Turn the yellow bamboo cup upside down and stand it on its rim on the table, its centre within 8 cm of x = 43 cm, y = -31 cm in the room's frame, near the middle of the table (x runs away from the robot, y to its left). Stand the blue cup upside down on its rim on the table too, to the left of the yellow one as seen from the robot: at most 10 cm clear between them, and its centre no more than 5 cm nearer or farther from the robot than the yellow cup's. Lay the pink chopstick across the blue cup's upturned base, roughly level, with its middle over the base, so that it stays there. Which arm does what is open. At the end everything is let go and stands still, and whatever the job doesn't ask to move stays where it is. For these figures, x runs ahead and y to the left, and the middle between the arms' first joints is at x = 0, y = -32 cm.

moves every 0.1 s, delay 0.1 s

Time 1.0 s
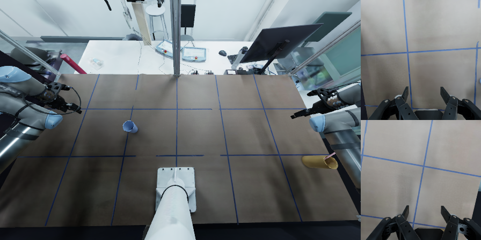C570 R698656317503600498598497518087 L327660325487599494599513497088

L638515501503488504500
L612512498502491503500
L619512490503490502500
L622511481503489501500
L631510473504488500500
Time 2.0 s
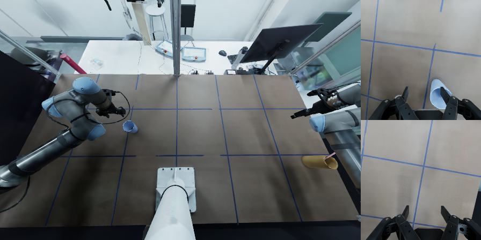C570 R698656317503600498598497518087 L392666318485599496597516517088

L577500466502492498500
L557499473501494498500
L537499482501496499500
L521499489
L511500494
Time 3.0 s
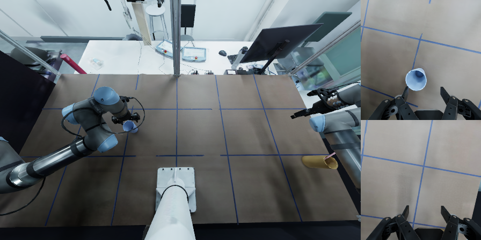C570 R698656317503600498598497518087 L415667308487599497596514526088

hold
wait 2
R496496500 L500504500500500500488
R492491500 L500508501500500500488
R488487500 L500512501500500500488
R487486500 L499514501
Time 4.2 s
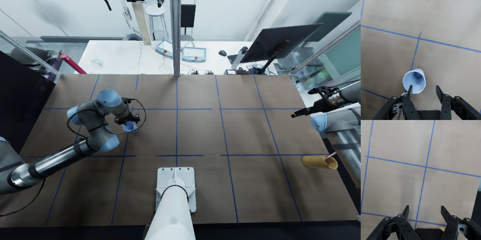C570 R693651317503600498598497518087 L416672308487599497596513525063

R485482501 L498522500500500500483
R484482501 L498523500500499500483
R485483501 L498521500500499500483
R485483501 L498520501500499500479
R484482501 L498519501499500500488
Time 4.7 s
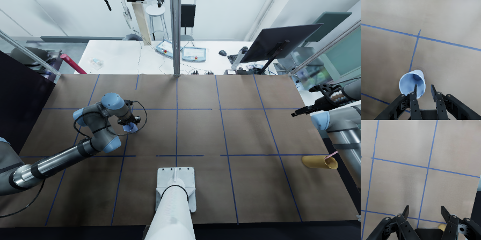C570 R689646317503600498598497518087 L416678308488599497596513526041

R484481501 L498518501499500500488
R485483501 L498516500499500500488
R485482501 L498512500500500500464
R485482501 L499508499500500500470
R484481501 L499505499500500500470
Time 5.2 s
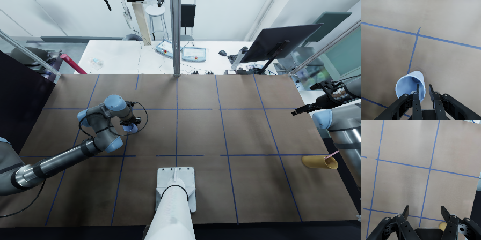C570 R684641317503600498598497518087 L416682308488599497596513526030

R485483501 L498504500500500501470
R485483501 L498503500500500501480
R484483501 L498502500500500501495
R484482501 L498502500500500501495
R485483501 L498502500500500500495
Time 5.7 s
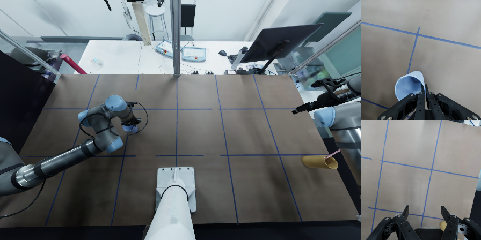C570 R679636317503600498598497518087 L416683308488599497596513525005

R485482501 L498496500
R485482501 L498491500
R484481501 L498485500
R485483501 L498483500
R485483501 L499480500
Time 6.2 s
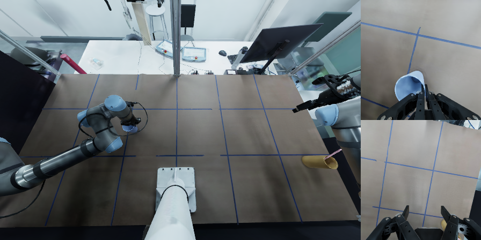C570 R675631317503600498598497518087 L416681308488599497596513525005

R484482501 L499479500
R484482501 L499477500
R485483501 L499479501
R485483501 L500478501
R485482501 L500478501
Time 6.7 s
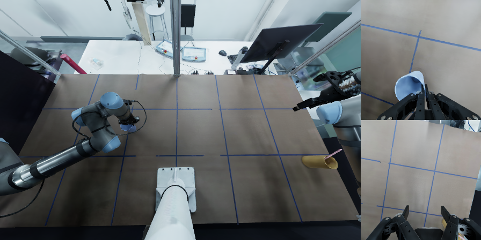C570 R670627317503600498598497518087 L415676308487599497596513525005

R484481501 L500477501
R485483501 L500479501
R489487500 L500484501
R493491500 L500489501
R496494500 L500493501
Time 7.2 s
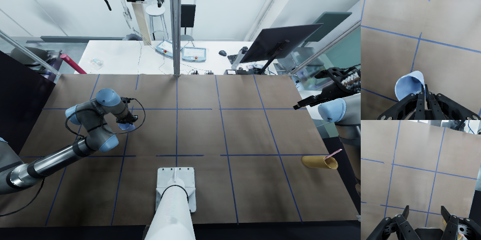C570 R666622317503600498598497518087 L415669308487599497596513525005

R498496500 L500496501
R499497501 L500497500
L501499500
hold
hold
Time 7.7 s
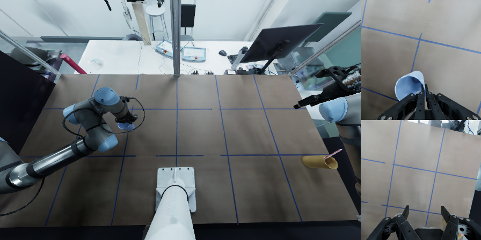C570 R665621317503600498598497518087 L415668308488599497596513525005

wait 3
L500502499
L501504496497501500495
L503507490494503498495
L506511484490506496495
L510514477485508494495
L513516471482511491495
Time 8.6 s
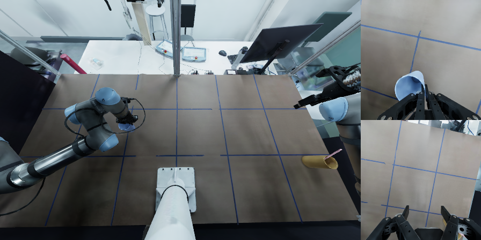C570 R665621317503600498598497518087 L416670306489599493597512523005

L517517465478512488495
L520517461475514485495
L524515457473515481495
L527512455471516478495
L531507455470516473495
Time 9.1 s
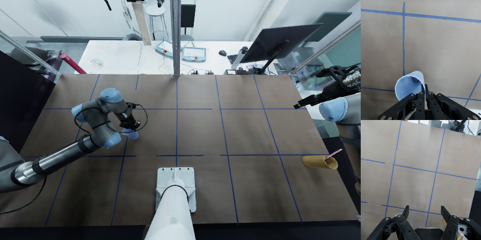C570 R665621317503600498598497518087 L422675295499596471600503508005

L534501456470515469495
L537494459470514465495
L539487464471512461495
L541480470473510458495
L542474478475507454495
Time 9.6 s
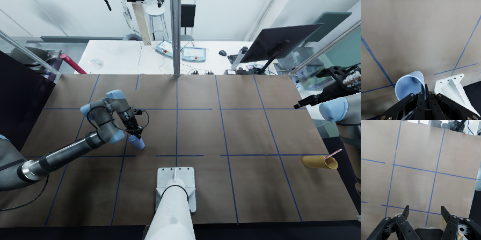C570 R666621317503600498598497518087 L432676282521578441596471496005

L542467488478503452495
L540462498480499450495
L538458509483495449495
L534455520486491448495
L531453531489488449495
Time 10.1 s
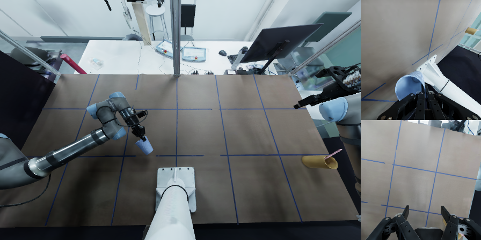C570 R665621317503600498598497518087 L444667278550544425570429505005

L526453541492484450495
L520453549495481452495
L514455555497478455495
L508458560499476458495
L502461562500475461495
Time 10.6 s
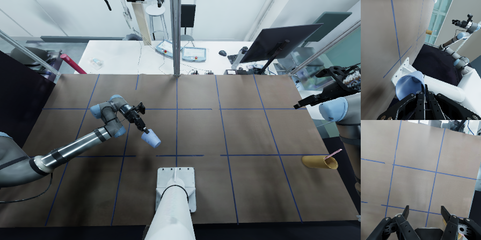C570 R665621317503600498598497518087 L452653289574505433524405519005

L497465563502474465495
L493469562502474469495
L491474558503475473495
L489478553503477478495
L489482546503480482495
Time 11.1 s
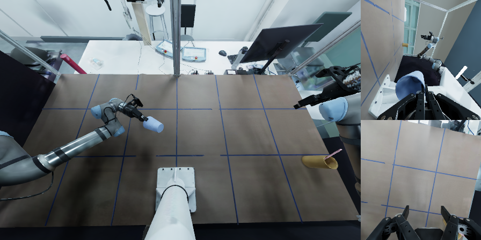C570 R665621317503600498598497518087 L451643308586475456481403518005

L490486538503484486495
L492490528502488490495
L494493518502492494495
L496496511501496496495
L497497507501498498495
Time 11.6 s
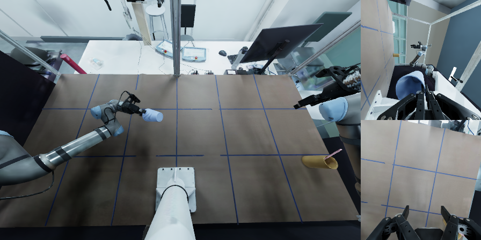C570 R665621317503600498598497518087 L449640316588466467468406513005

L498498504
L499498503
L499499502
hold
hold
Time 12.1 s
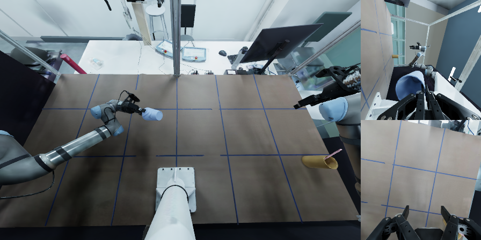C570 R665621317503600498598497518087 L448639318588465468467406512005

hold
R498501502
R494503507501499499500
R487506516502499498500
R477511528504498496500
R465516540507498495500
R451520550509497495500
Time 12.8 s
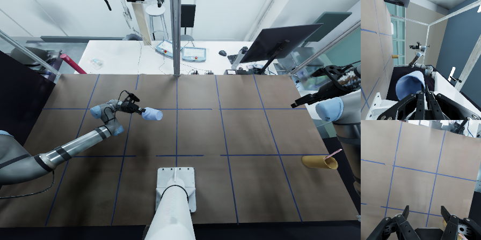C570 R663622321505600500598495519087 L448639318588465468467406512005

R435525559512497496500
R417529565514496498500
R398533568517496500500
R415526552514497501500
R400528550515498504500
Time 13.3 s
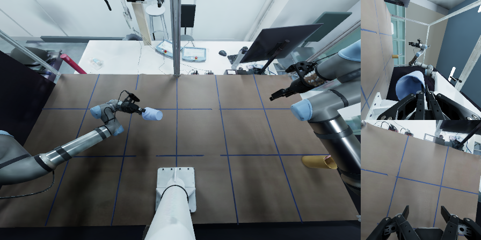C570 R642629338508599513597489521087 L448639318588465467467406512005

R382530546516498509500
R403524535513499508500
R380527532514499513500
R360528525515499517500
R384522517512499515500
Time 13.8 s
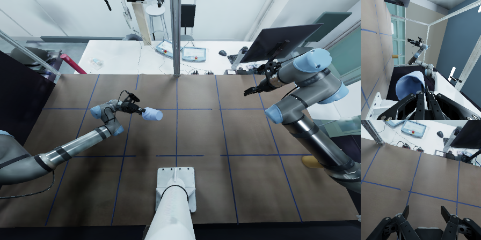C570 R611637351501596528597493521087 L448639318588465467467406512005

R362522509512500520500
R397516503508500516500
R374516495508501522500
R353514483507501528500
R378511483505501524500
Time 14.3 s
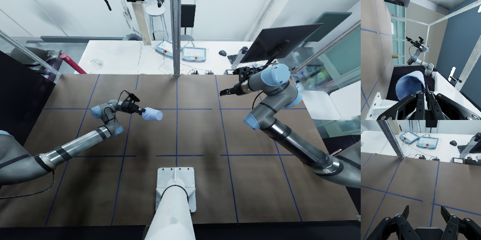C570 R570644353481590539597511522087 L448639318588465467467406512005

R360508470503502530500
R397505475501502523500
R380501462499502528500
R368497449497503533500
R392496456497502527500
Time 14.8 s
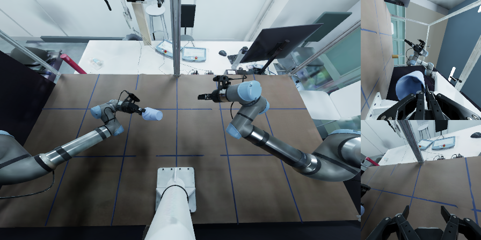C570 R532646344457580542590537521087 L448639318588465467467406512005

R384491444494503531500
R384487436491503533500
R409488447492502527500
R408485441489502529500
R413482438488502529500
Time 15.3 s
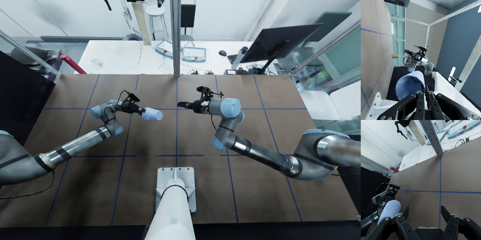C570 R502643329437567539576563515087 L448639318588465468467406512005

R416479436486502529500
R424478438486502527500
R438480446487502523500
R455485459490501517500
R471490473493501511500
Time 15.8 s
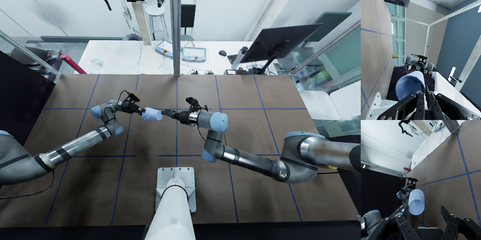C570 R477636309420551532554584503087 L448639318588465468467406512005

R484495484496500506500
R492498492498500503500
R496500496
R498500499
hold
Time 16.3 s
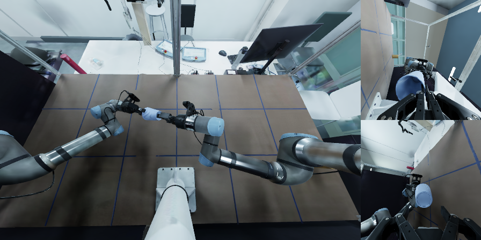C570 R473635306417547530550587500087 L448639318588465468467406512005

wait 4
R497502505501501500500
R494503510
R492505515501502501500
R490505518
R492504517501502501500
R490505515501502501492
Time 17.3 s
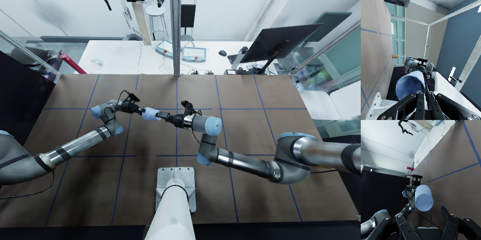C570 R471637309417547531549587500087 L448639318588465468467406512005

R488506512501501500492
R485508511501501500492
R483509510
R485508509
R489506506501500500460
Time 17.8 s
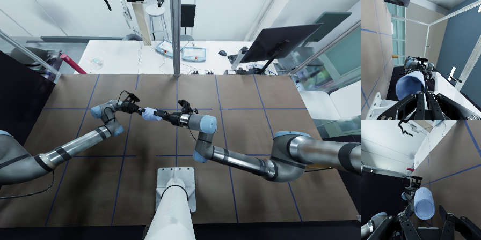C570 R466639312418546533549587500079 L448639318588465468467406512005

R493504504500500500460
R496502502500500500460
R498501501
R499500501500500500460
R500500500500500500460
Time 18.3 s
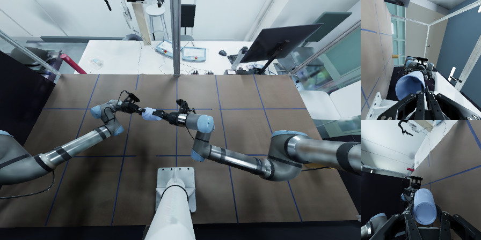C570 R465640313418546533549587500062 L448639318588465468467406512005

R500500500500500500460
R500499500500500500460
hold
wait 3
L501499500500500500521
L501499500500500500521
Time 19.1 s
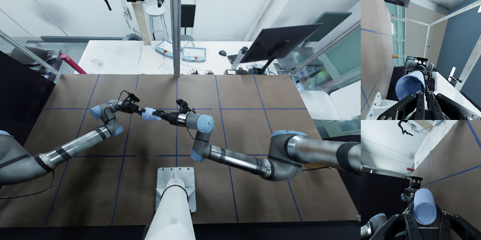C570 R465640313418546533549587500062 L448639318588465468467406512005

L501499500500500500521
L501499500500500500521
L501499500500500500516
hold
hold
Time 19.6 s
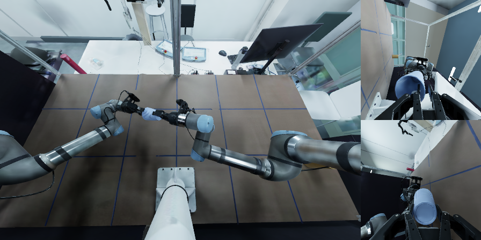C570 R465640313418546533549587500062 L449639318588465468467406512026

hold
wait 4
R502500500 L495503502500500500514
R503499500 L490506504500500500514
R504498499 L485509506500500500514
R506499499 L481510508500500500514
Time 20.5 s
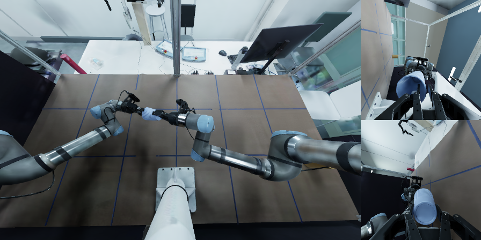C570 R465639313417546533549587500062 L448640318588465468467406512030

R506499499 L482510508500500500506
R504503499499500497490 L480507508500500500512
R502507500498500495490 L479505509500500500512
R501509500497500493490 L480503508500500500512
R499514501496500490490 L481502508500500500524
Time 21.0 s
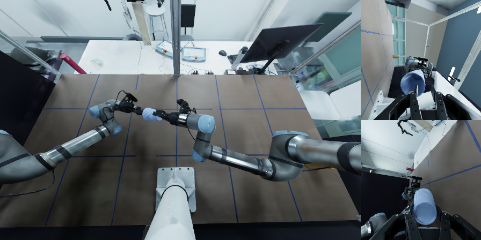C570 R466640312418548532550586499062 L442642320588465468467406512043

R497517501495500487490 L482501508500500500518
R495520502494500485490 L482500508500500500512
R496518502495500486490 L485500506500500500512
R495519502494500485490 L486500506500500500518
R495520502494500485490 L486500506500500500512
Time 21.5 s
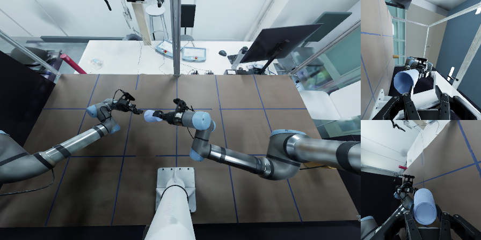C570 R465645312426561529562578495062 L437642322588465467467406512064

R495522502494499484490 L486500506500500500512
R496519501495499486490 L488500505500500500512
R496521502494500485490 L488500505500500500517
R496522502494500484490 L488500505500500500511
R496523502493500483490 L487500506500500500512
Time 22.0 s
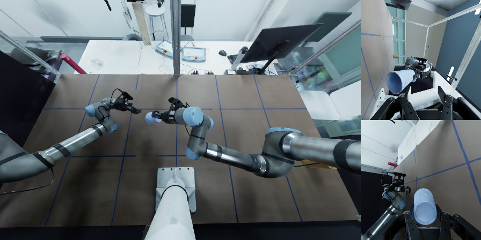C570 R463650313435572525572568491062 L434642324588465467467406512076

R497520502494500485490 L489500505500500500512
R496521502494500485490 L489500505500500500506
R496521502494500484490 L489500505
R496523502494500483490 L488500505
R496520502495500486490 L490500504
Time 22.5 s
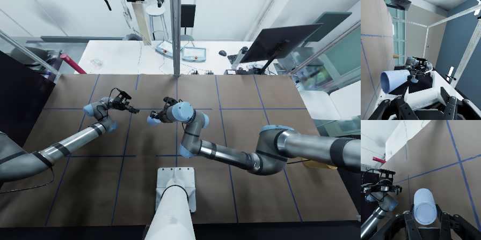C570 R462657313448583520583555487062 L430642325588465467467406512087

R496520502494500485490 L490500504
R496521502494500485490 L491500504
R496523502493499483490 L490500504
R497520502494499485490 L492500504
R497520502494499485490 L492499504
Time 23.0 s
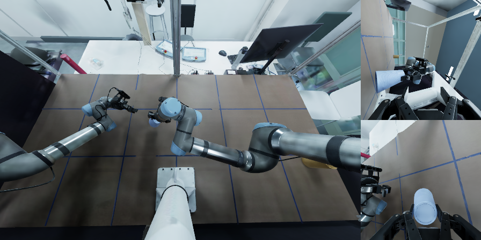C570 R461663313462591515590540484062 L428642326588465467467406512087

R496520502494500484490 L492499504
R496522502493500483490 L492499504
R496519501494500486490 L493500503
R496520501494500485490 L493500503
R496520501494500485490 L493500503
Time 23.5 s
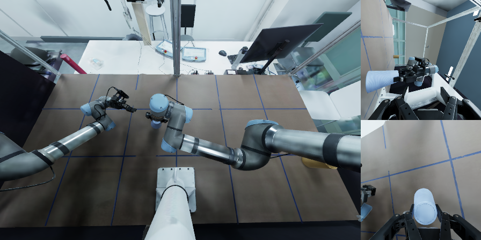C570 R460669314477597509596524483062 L425642327588465467467406512087

R496522501494500483490 L493500503
R496519501494500486490 L494500502
R496518500494499486490 L494500503
R496518499494499487490 L494500503
R497520499496499490490 L494499503
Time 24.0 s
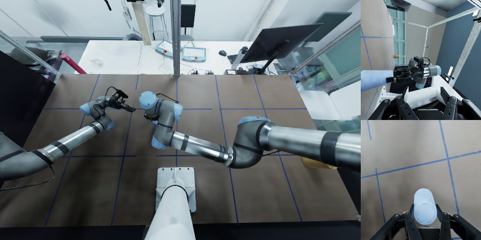C570 R459675315494600502598507482062 L424642328588465467467406512087

R498522498497500493490 L495499502
R499523498498500496490 L495499502
R499521498 L496500502
R499518499 L496500502
R499512499500500499526 L497500501
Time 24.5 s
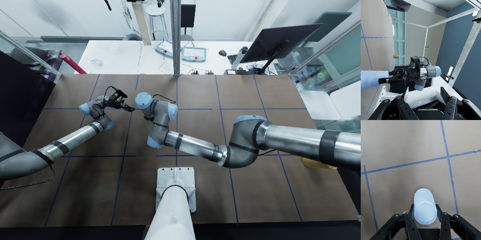C570 R458681315500600500598500482062 L422642328588465467467406512087

R499508499500500499526 L498500501
R499505498500500500526
R499503498500500500526
R499502498500500500525
R499502498500500500510
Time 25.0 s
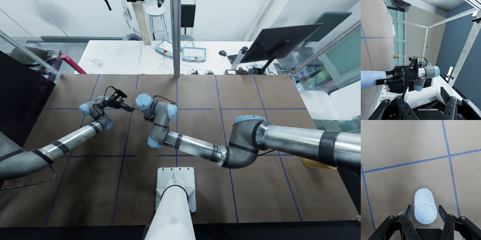C570 R458683314500600500598500482088 L422642328588465467467406512087

R500502499
hold
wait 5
R500494500
R500488500
R500483500
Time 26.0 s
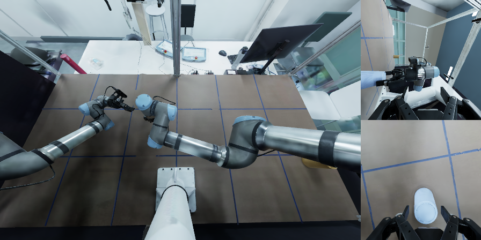C570 R458683314500600500598500482087 L422642328588465467467406512087

R500480500
R500479502
R500480502
R500483502
R499483502
